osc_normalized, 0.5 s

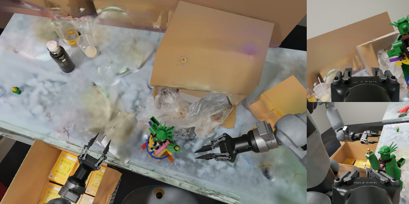R 255 -116 343, -12 87 -48, 98 1 -22, 17. L 346 221 234, 86 -50 -1, -47 -80 -38, 52. Camera 151 36 1158, 34 -1 -94, -4 -100 0

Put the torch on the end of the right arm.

[0.000, 0.000, 0.000, 0.000, 0.000, 0.000, 0.64, 0.156, 0.415, -0.092, 0.217, 0.132, 0.241, -0.02]
